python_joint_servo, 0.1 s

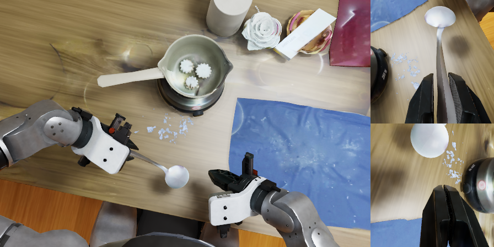R joints -4 -63 26 -46 -9 12 44, 171 -55 95, 23 69 -69, 82 24 52, 0. L joints -49 90 -68 -22 -30 -13 -48, 178 98 104, -7 -69 -72, -93 30 -19, 13. Camera 141 33 870, 14 -2 -99, 21 -98 5
right.servo_j([-0.072, -1.098, 0.446, -0.807, -0.158, 0.216, 0.760])
right.gripper.move(0.000)
left.servo_j([-0.861, 1.570, -1.179, -0.377, -0.526, -0.225, -0.833])
left.gripper.move(0.013)

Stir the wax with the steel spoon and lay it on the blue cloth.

right.servo_j([-0.071, -1.095, 0.449, -0.809, -0.169, 0.216, 0.754])
right.gripper.move(0.013)
left.servo_j([-0.886, 1.572, -1.171, -0.387, -0.529, -0.202, -0.850])
left.gripper.move(0.000)
